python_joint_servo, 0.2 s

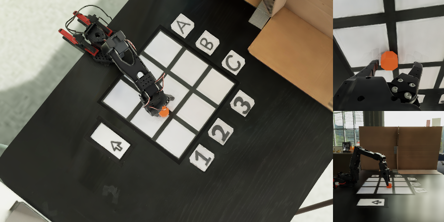R joints 17 18 2 59 100, 242 -62 25, 19 -4 -98, 14 99 -2, 55. Camera 432 -301 1360, -13 18 -98, 81 59 0
arm.servo_j([0.293, 0.318, 0.033, 1.026, 1.753])
arm.gripper.move(0.055)

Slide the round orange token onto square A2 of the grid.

arm.servo_j([0.294, 0.426, -0.059, 1.042, 1.754])
arm.gripper.move(0.056)
